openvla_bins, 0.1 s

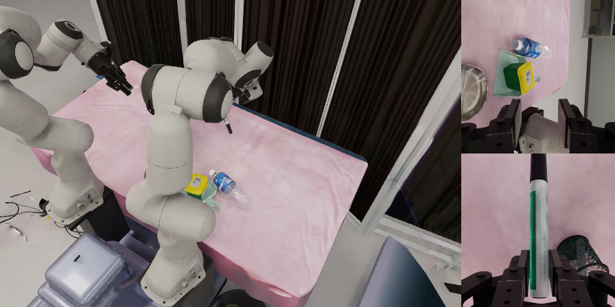R -30 -196 1411, -45 47 76, -66 40 -63, 16. L -390 -244 1312, 73 68 9, 43 -36 -83, 30. Camera 1160, 0 -65 -76

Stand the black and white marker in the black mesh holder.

108 120 127 140 114 130 0 128 128 128 128 128 128 89
